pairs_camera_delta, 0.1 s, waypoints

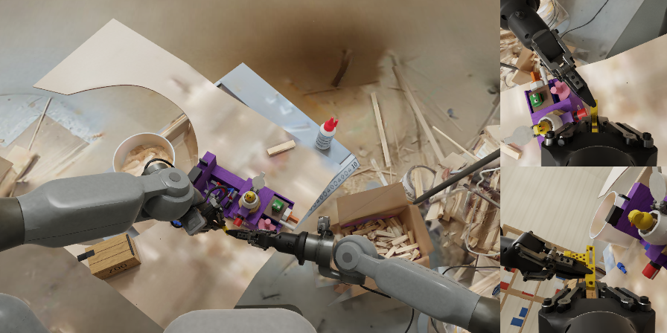R -48 163 997, -94 -13 31, 30 8 95, 16. L -70 147 1000, 33 35 88, -76 65 3, 10. Camera 1113, 1 -44 -90

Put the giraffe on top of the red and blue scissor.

R: position x=-1 y=+1 z=+0 rotation rx=-0.1 ry=-0.2 rz=-0.1 grip=+12 | L: position x=+0 y=-1 z=+0 rotation rx=-0.2 ry=-0.7 rz=-0.2 grip=-10
